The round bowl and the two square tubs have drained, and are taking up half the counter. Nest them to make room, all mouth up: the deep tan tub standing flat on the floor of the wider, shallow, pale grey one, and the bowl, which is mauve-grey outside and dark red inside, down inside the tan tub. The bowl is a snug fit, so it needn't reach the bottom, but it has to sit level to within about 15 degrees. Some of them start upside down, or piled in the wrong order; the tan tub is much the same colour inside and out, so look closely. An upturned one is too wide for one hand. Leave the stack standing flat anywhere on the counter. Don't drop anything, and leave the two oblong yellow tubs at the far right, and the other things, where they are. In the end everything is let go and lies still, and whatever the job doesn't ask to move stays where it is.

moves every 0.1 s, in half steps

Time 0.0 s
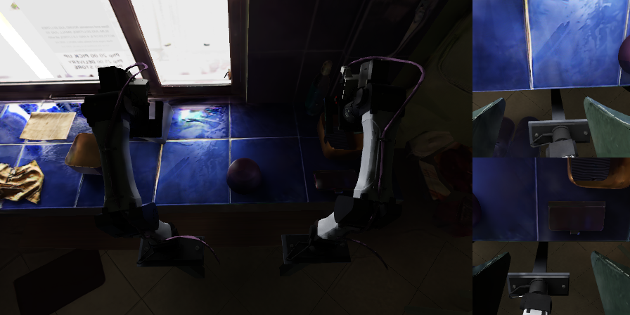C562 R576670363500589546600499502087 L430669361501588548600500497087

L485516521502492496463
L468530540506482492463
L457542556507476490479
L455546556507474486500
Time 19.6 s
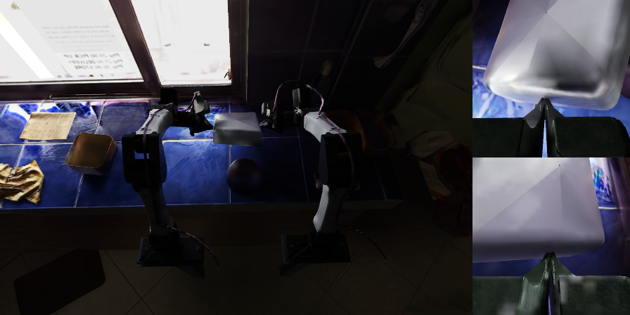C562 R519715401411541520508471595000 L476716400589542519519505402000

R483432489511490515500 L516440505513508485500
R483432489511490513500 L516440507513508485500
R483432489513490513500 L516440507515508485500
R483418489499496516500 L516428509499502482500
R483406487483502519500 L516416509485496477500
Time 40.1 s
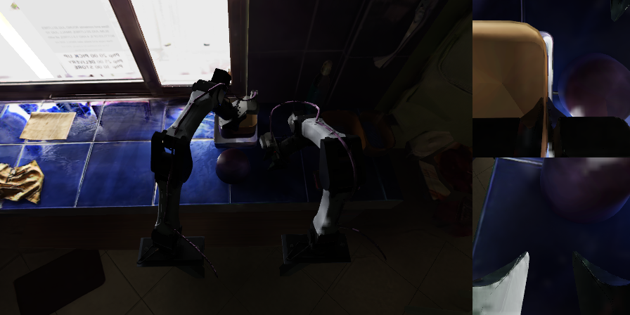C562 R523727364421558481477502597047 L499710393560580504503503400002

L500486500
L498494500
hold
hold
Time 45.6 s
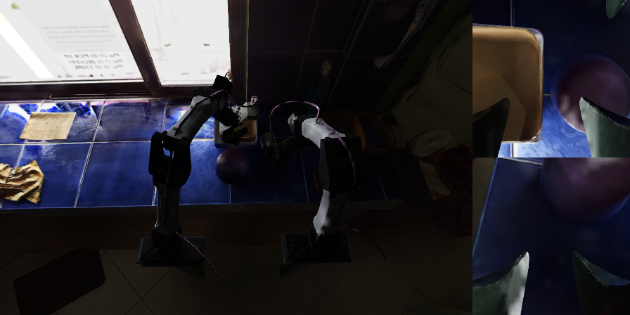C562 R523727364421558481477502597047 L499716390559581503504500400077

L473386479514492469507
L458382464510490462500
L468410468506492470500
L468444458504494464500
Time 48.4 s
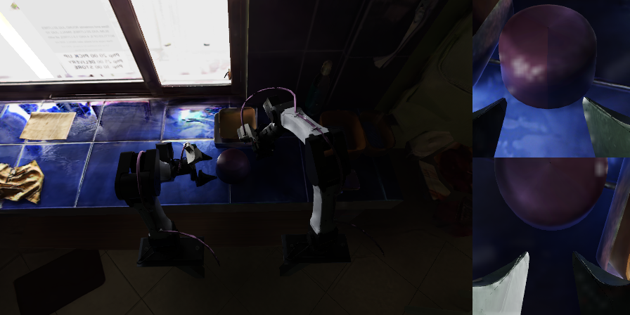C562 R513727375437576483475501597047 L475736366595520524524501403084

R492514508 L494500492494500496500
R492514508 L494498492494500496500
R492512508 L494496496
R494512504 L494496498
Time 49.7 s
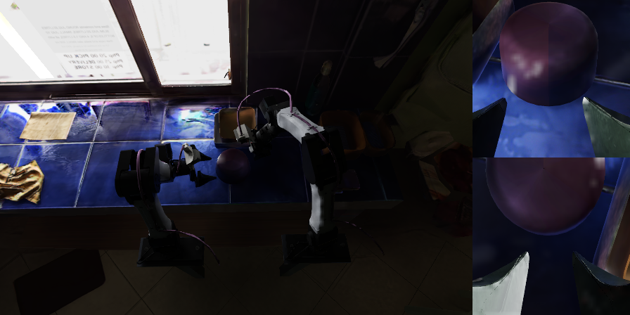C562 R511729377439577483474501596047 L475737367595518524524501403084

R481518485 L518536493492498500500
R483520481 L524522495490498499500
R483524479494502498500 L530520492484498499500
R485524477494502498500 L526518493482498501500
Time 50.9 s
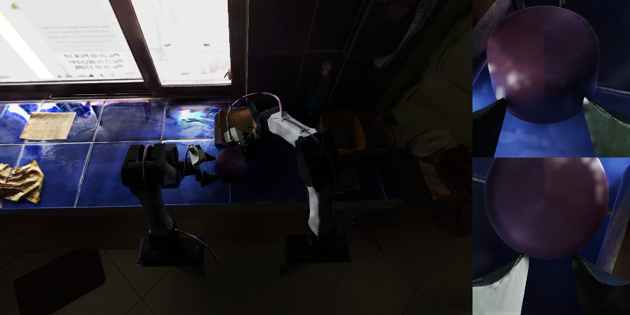C562 R503732376440578485475499597047 L479740368595517525525501403084

R495514480494498502500 L510516495492498504500
R495514480494498502500 L510516495494498504500
R495514480494498502500 L510516495492498504500
R495512480494498502500 L510516493494498504500
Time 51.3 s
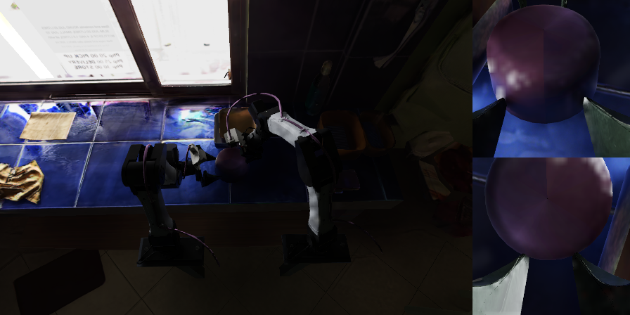C562 R503733375441579485475500597047 L480740368595517525525501403084

R493508482494498504500 L508514492494498502500
R493506484494498504500 L506512494494500502500
R491504483494498504500 L506512494494500502500
R491504483494498504500 L506512494
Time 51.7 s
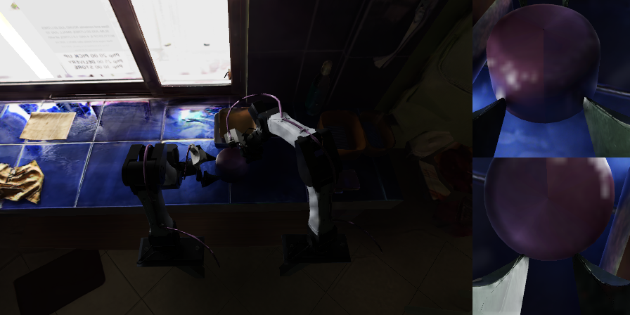C562 R504733375441579485475500597047 L480740368595517526526501403084

R491504483494498504500 L506510494
R485484485494498504500 L504510494
R481464485494498504500 L502508492
R473446487496498506500 L498506492
R462430492500496508500 L494500496
R452422495503496510500 L490496499
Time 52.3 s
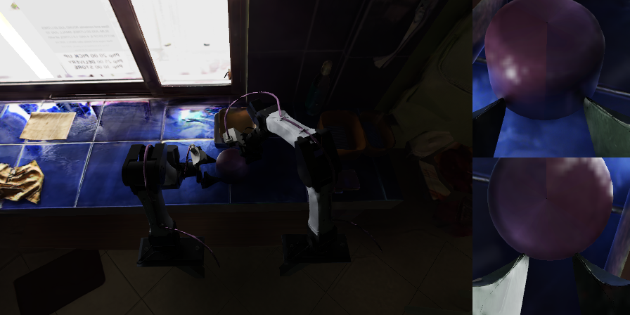C562 R503730373443580482476505597047 L480741366595518524525495403085

R446420497505496512500 L488490503506500502500
R444420495505496512500 L486484505510500503500
R440420493505498512500 L484480507512500501500
R438424493507498514500 L481480509512500501500
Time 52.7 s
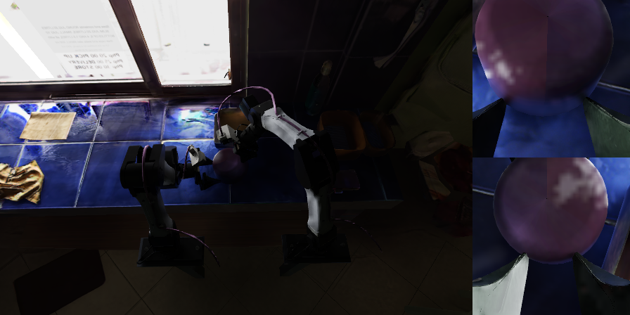C562 R498724371444581481476506597047 L478742365595520524526494404085

R436430493507498512500 L481480509512500501500
R436432493505498512500 L483478511512502499500
R438436493505498512500 L483478511512502499500
R454452496505498510500 L487478513512502499500
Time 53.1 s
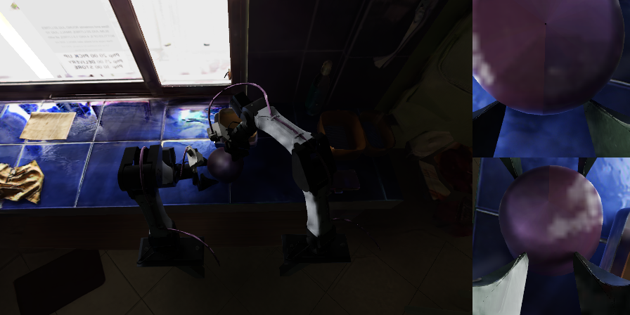C562 R491718370442579481475505597048 L476742364595521524526494404085

R464464498506498508500 L487478513512502499500
R472470502504500504500 L487478513512500499500
R472470502504500504500 L485478513512500499500
R476474505 L487478513510500497500
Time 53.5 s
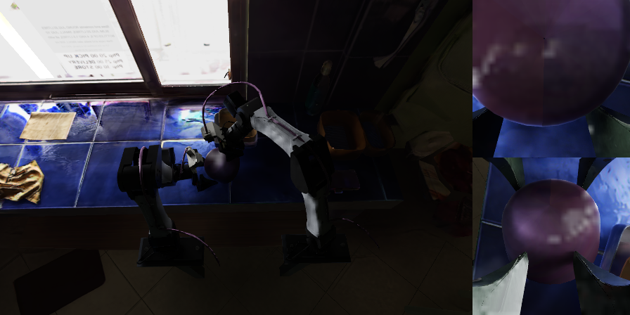C562 R485714368440578481473504596048 L476742364595521523525495403085

R484482507 L487478513510500497500
R487486511 L485478515510500497500
R485488511 L485480515510500497500
R489488511 L485480517510498499500
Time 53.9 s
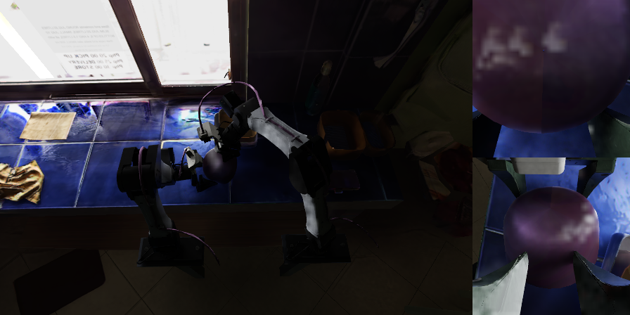C562 R482713367439577480473504596048 L476742363595520522524495403085

R495492514504504498500 L487480517510498499500
R501494516504504498500 L487480517510498499500
R503494518506504498500 L487480519510498499500
R503494518506504498500 L487480519508498498500
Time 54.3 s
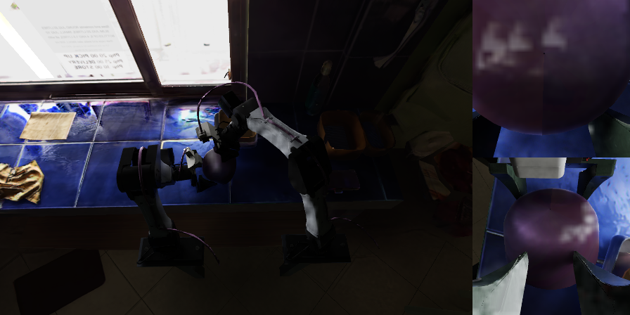C562 R481712366439577480473504596048 L475742363595520522524495403085

R503494518506502498500 L489480519510498499500
R503494518506502498500 L491482518510498501500
R505494516506502498500 L495484514510500501500
R507496512 L497486510508500500500
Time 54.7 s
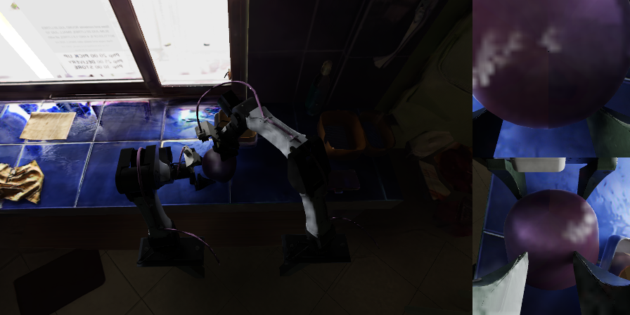C562 R481712367439577481473503596048 L474741364595520524525496403085

R506496508 L500492504
R504496506 L502496502
R504496504
R502496502
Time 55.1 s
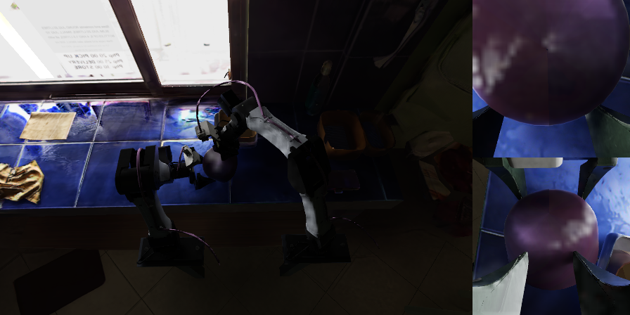C562 R481712368440578482474502596048 L474740365595519525525499403085

hold
hold
hold
L502500496
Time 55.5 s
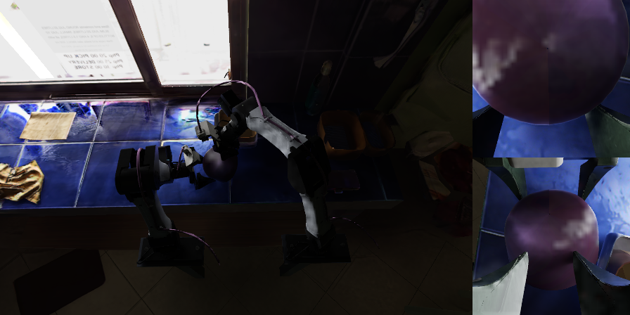C562 R481712368440578482474502596048 L474740365595519525525499403085

L502500496
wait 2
R496506498
R492514498 L504500498
R484514495 L502500498
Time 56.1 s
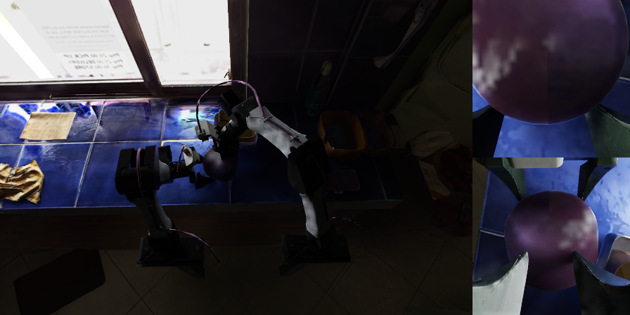C562 R481712368440578482474501596048 L474740366595519525526499403085

R476514491 L500502496
R471512488 L492502492498500498500
R459510486 L487504489
R453510483 L480504491502502496500
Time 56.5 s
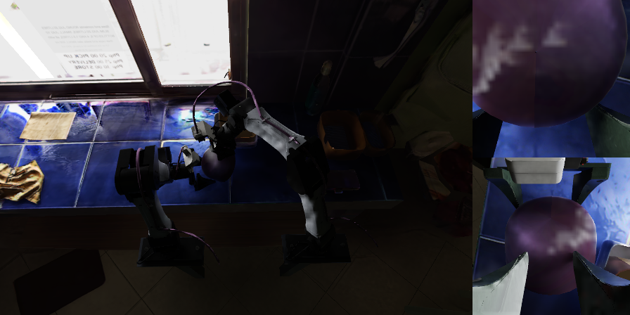C562 R477711367439577483473500596048 L473741363595519524526493404085

R457514488 L474500501510502499500
R461516488496504496500 L470500508516502499500
R461520488496504496500 L469504510520502501500
R461522488496504494500 L471508510522502503500
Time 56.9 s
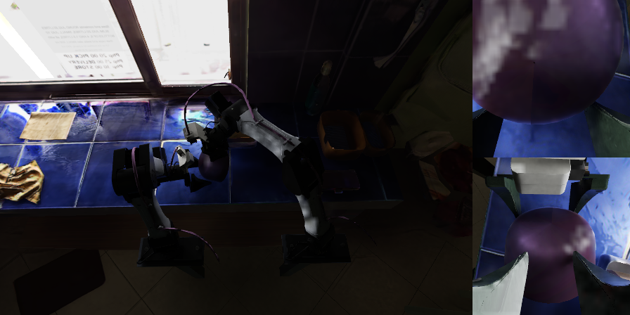C562 R470710366438577483472499596048 L469739362596518523525490404085

R463524488494504494500 L473514509520502503500
R472526490494506494500 L479514509518502503500
R478526493494506494500 L483512511520502503500
R480526493496504494500 L485508509516502501500
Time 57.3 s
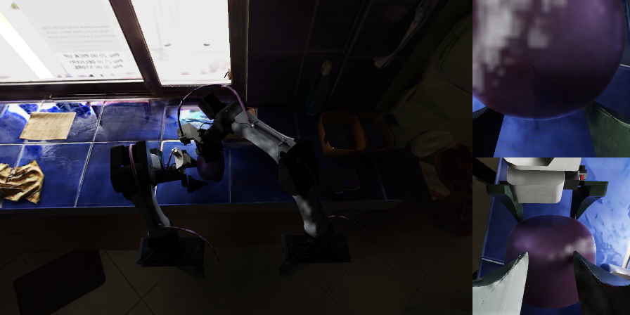C562 R466710365438577483473500596048 L466740362596517523525494403085

R478528491496504494500 L486508505510500501500
R480528493496504494500 L488510507510500501500
R482528493496504494500 L490510505508500500500
R480528493496504494500 L490510503
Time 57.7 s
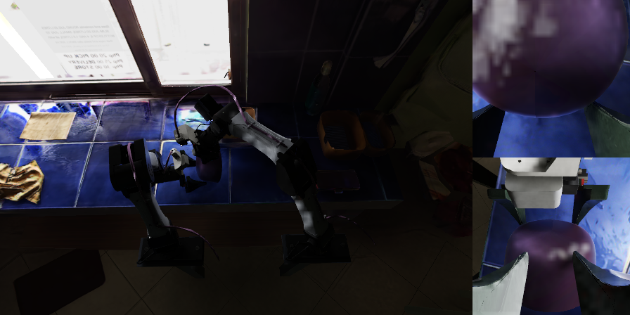C562 R464710364438576483473500596048 L465740362596517524525497403085

R484528495496502494500 L492510504
R488528495496502494500 L494510504
R494526498496502494500 L496510504
R496526498496504494500 L498510502
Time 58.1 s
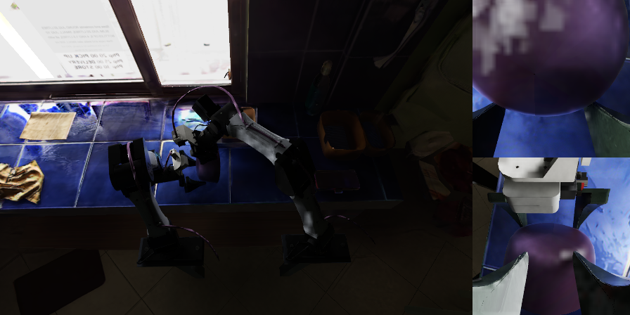C562 R462710363438576483473500596048 L464740362596517524524500403085

R496526498498502494500 L498510502
R498526498496502494500 L498510500
R500524498496502494500 L498508500
R502524498496502494500 L498506500
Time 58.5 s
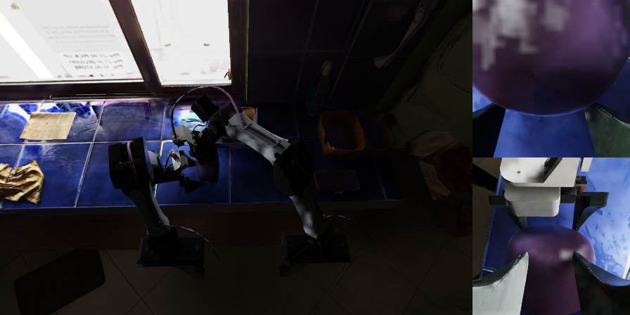C562 R461711363438576483473500596048 L464741362596517524524499403085

R504522498498502494500 L498504500
R504522498498502494500
R506522498496502494500
R508520498496502494500
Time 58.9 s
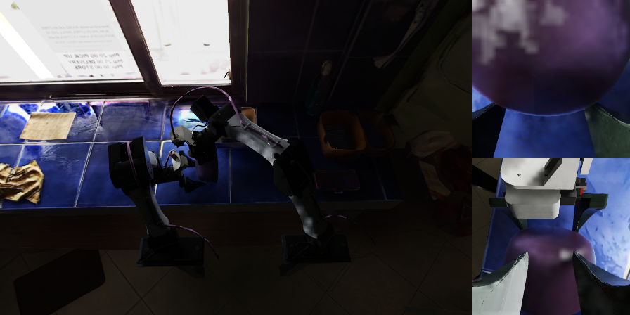C562 R461711363438576483473500596048 L464741362596516524525499403085

R508518498496502494500
R504512500496502494500
R500504500496502494500
R498490500
R498476500
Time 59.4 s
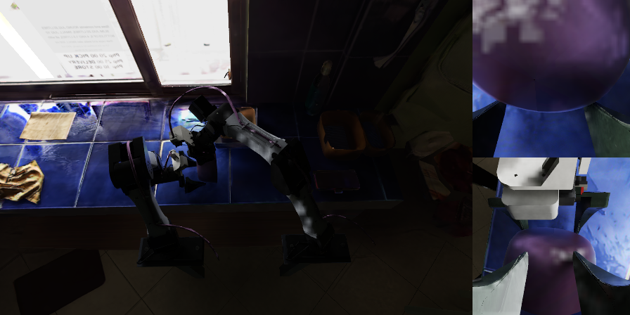C562 R461712363441578481474503597048 L464741362596516524525499403085

R512438505500504502500
R521398511499506510500
R517378513491514522500
R511382519484524531500
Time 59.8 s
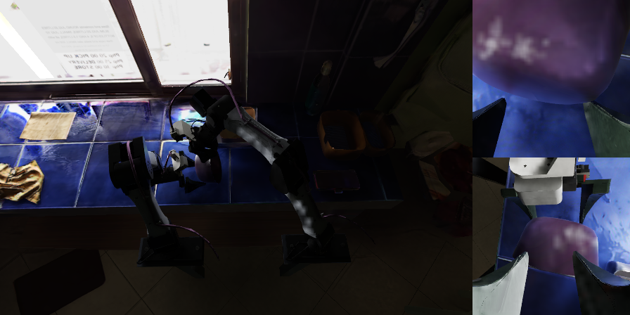C562 R464706363443580480477508597048 L464741362596516524525499403085

R513396511474530533500
R512392499470532534500
R513380489468532538486
R517370483466532538486
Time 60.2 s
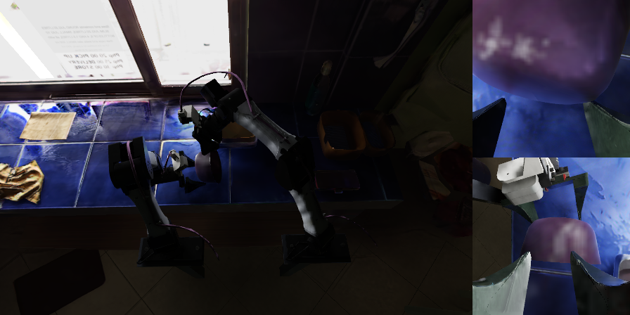C562 R466701367433572481494520598042 L464741362596516524525499403085

R521374481466532538491
R523386483466532538500
R523404479464532536500
R523414477462532534500
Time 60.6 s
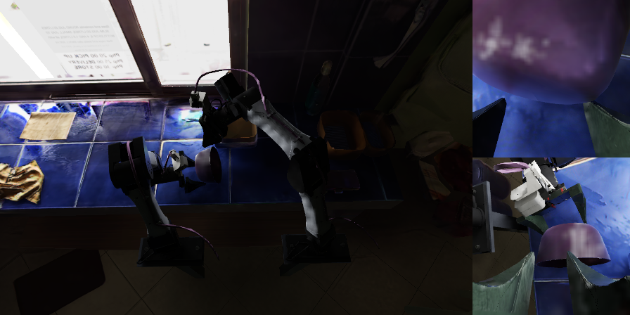C562 R468692370419557487511537592034 L464741362596516524525499403085

R525420473460530532500
R527422473458530532500
R529426476460530532500
R529430476460530532500
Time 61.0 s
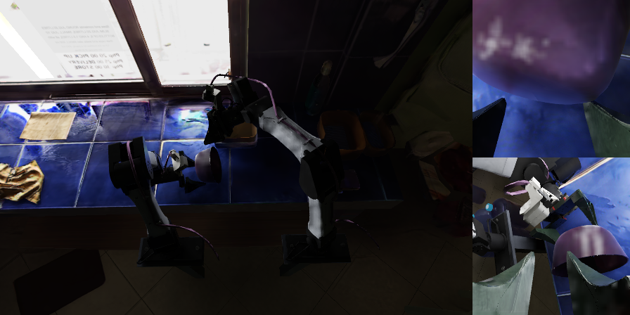C562 R470690370412546493521552583034 L464741362596516524525499403085

R529436476458530530500
R531442476458530530500
R533452478458530530500
R535458478458530528500
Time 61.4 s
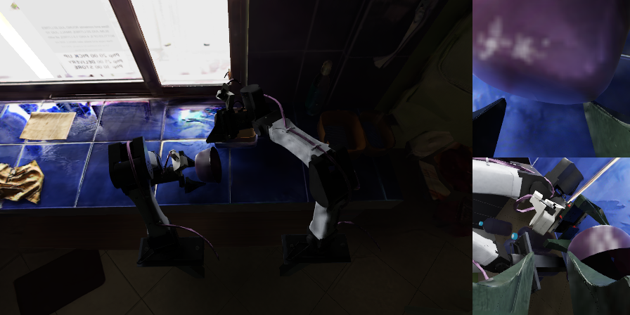C562 R473690371406534504527569567034 L464741362596516524525499403085

R533464480456528528500
R531468484458530528500
R531474488461532526500
R531476490461534524500
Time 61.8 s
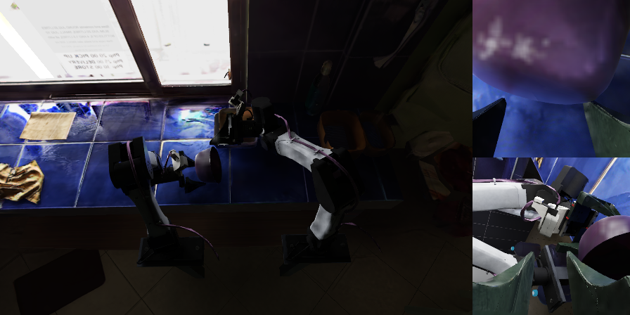C562 R476693370404524513527584547034 L464741362596516524525499403085

R532486496463534526500
R534496500465536526500
R536512502463536526500
R534520504463536524500
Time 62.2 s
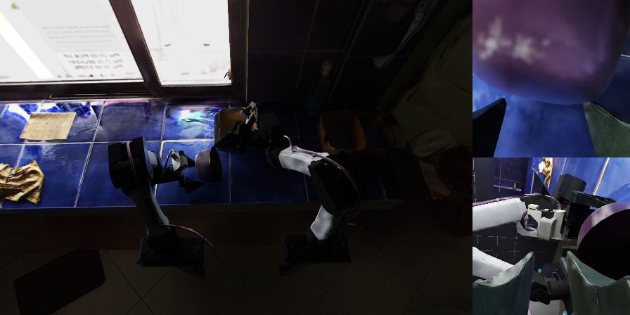C562 R480699369405516528523595523034 L464741362596516524525499403085

R530522506465534524500
R528526510467530520500
R524528509471526516500
R518510509481518511500
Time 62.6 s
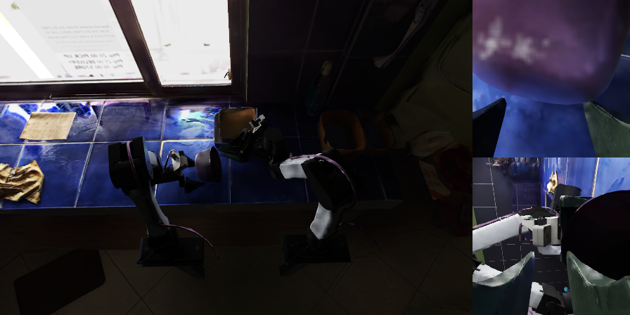C562 R483707370409514539517598503034 L464741362596516524525499403085

R516500507487516511500
R514494507493514512500
R514498503493512510500
R512500501494510508500
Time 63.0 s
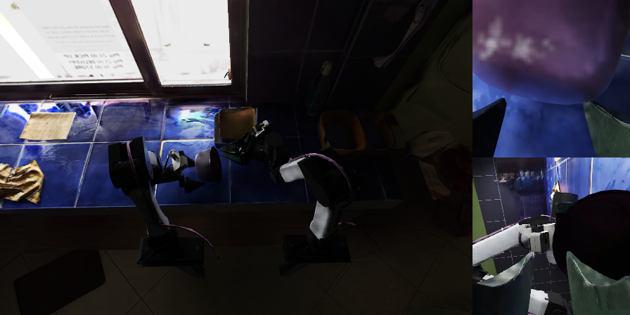C562 R485710371412514545513599495034 L464741362596516524525499403085

R510496501496510508500
R508496500498508508500
R508496500496508508500
R508490498500506506500
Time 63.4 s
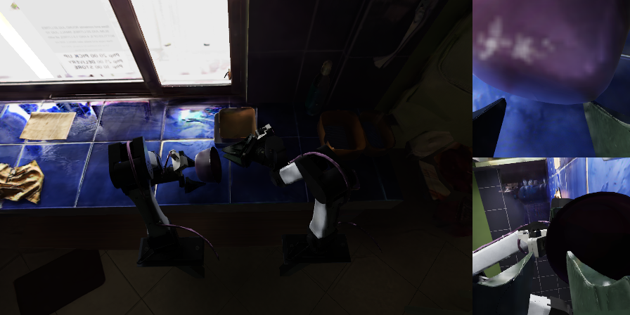C562 R486713371414515549511599489034 L464741362596516524525499403085

R506484498502504506500
R504478498506502504500
R502478496506500504500
R502478494506498504500
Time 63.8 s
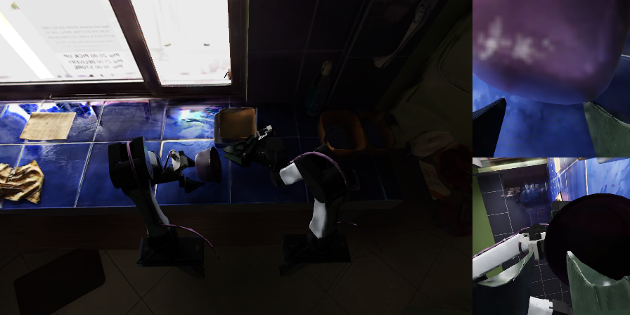C562 R487713372415514550510599488034 L464741362596516524525499403085

R502478494508498502500
R502480494506498502500
R500478496506498502500
R500478496508498502500
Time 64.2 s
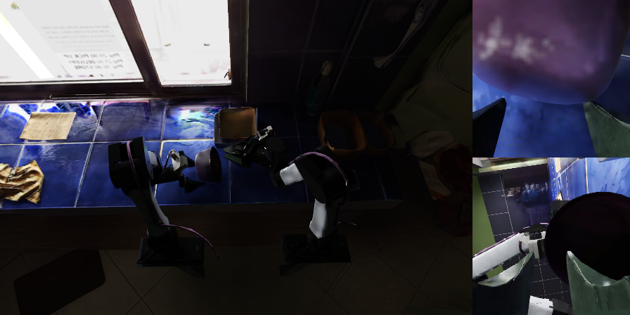C562 R487713371415514550510599488034 L464741362596516524525499403085

R500480496506498502500
R500488498
R500496498
hold
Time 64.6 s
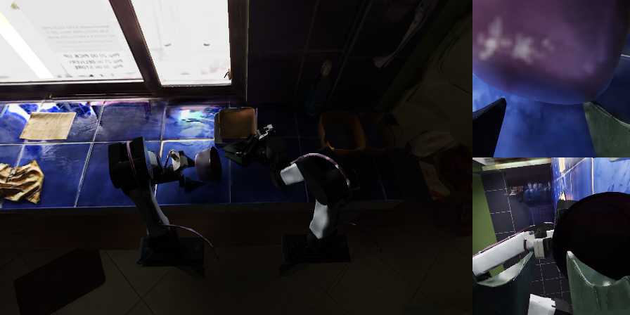C562 R487711371415512551508599490034 L464741362596516524525499403085

hold
R490500493511502489500
R483500487519506479500
R477496483530508470500
R477496489534512466500
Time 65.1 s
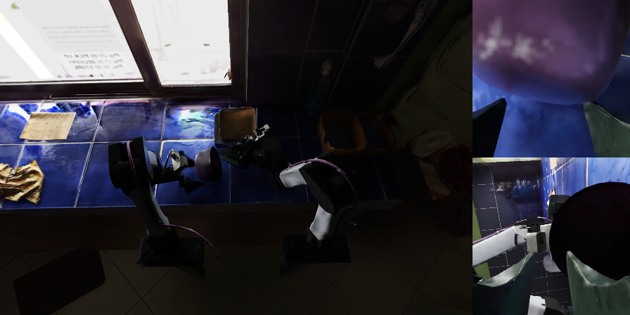C562 R484710368415516550516599496034 L464741362596516524525499403085

R480498495536514464500
R482500501538516464500
R476500507536516468500
R467502510534516472500
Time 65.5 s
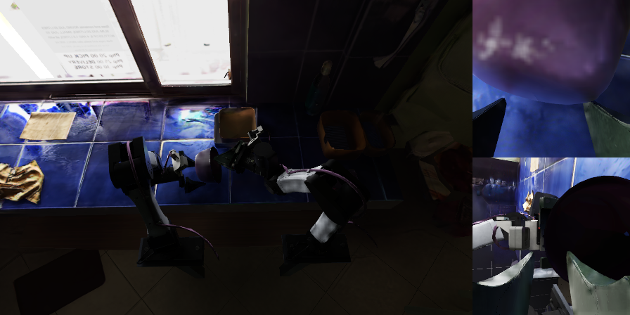C562 R479712363420523555536593512034 L464741362596516524525499403085

R455508520523514481500
R442510527517514489500
R450516531508512494500
R463520526504510496500
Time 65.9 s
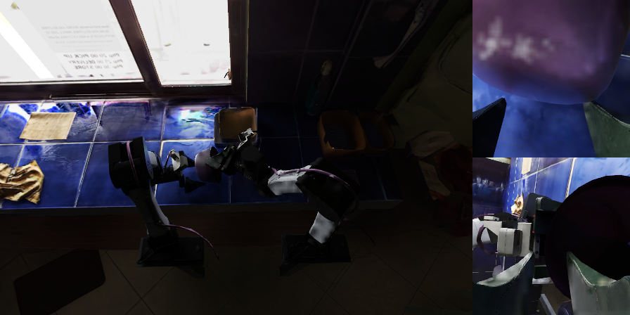C562 R472714363423524559542589518034 L464741362596516524525499403085

R479508525504510498492
R485500521504508500492
R487498519502506500495
R489500519
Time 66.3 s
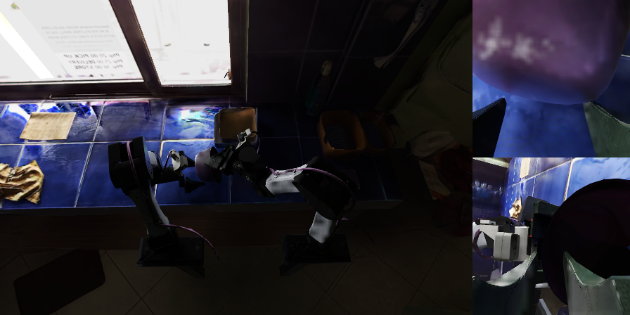C562 R471714364424524560542589518027 L464741362596516524525499403085

R487500517
R489502517
R491502512500504500493
R496502506500502500493
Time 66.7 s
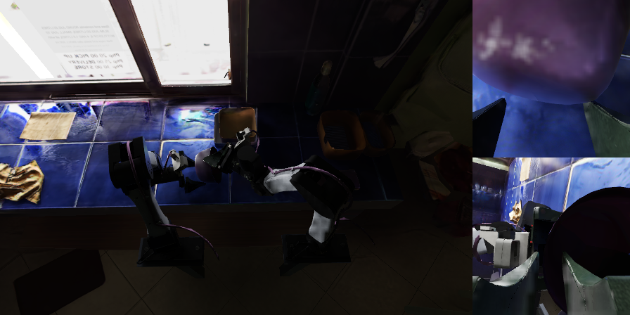C562 R470714365425523561542589518024 L464741362596516524525499403085

R498502502500500500495
hold
hold
hold
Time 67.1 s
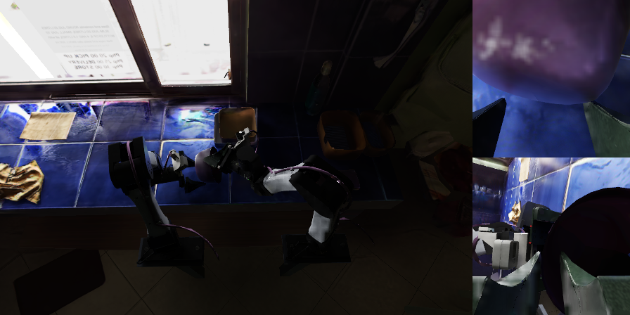C562 R470715366425524562543589518020 L464741362596516524525499403085

R498498500500500500479
R500498500500500500479
R502504500500500498492
R504510496498500498494
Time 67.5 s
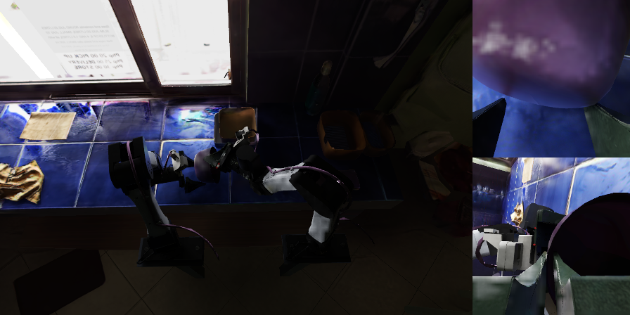C562 R469713366425522562542589519006 L464741362596516524525499403085

R504510496498500498494
R504510496498500498494
R504510496
R504510498
R504470496 L482478497497492510500
R504430496 L464456494495484522500
R502388500 L450436491488474529500
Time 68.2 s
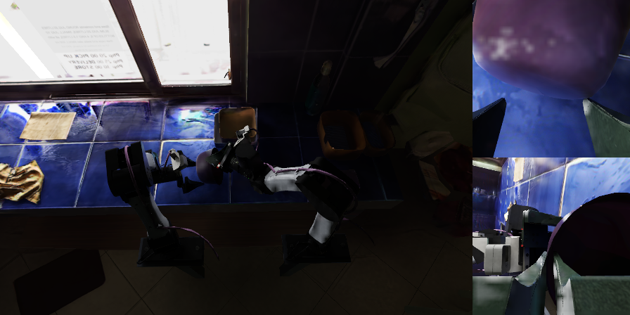C562 R471712365427530562547587514006 L461737361593523528528501404085

R494352502508498508494 L444426497484468529500
R489330509514496509494 L446432491475464525500
R487350511517496513494 L463470486473474517500
R491344514519494511494 L463474486471472516500
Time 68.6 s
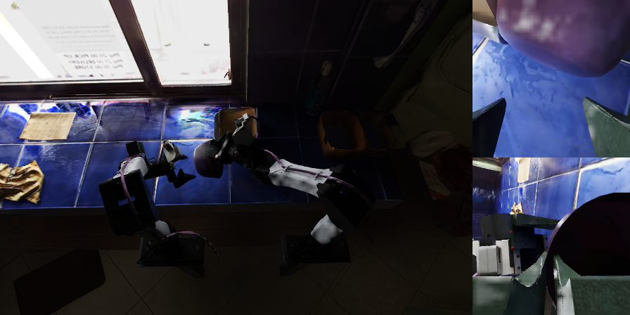C562 R470698366428532561550586514006 L455724361585536539542502409085

R501374522518486493494 L454464492473468521500
R506378534523480481494 L444438497478464529500
R511394547531478480494 L436424507482462531500
R512428545533476474494 L433426508482462533500
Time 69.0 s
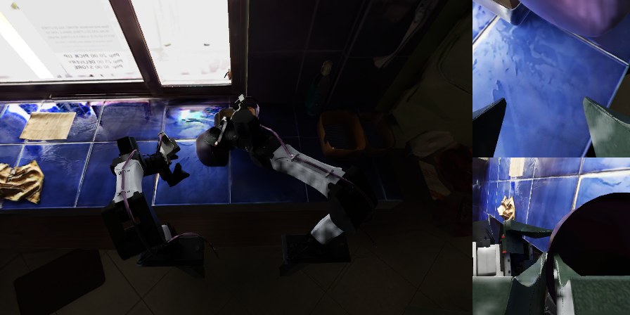C562 R472686371428539558560577522006 L449714359573550547555497417085

R504464528525480479494 L447454509487470525500
R504484530521478475494 L461478510493480516500
R508486534522476471494 L476496507494488508500
R513480547526476467494 L481498509496492506500
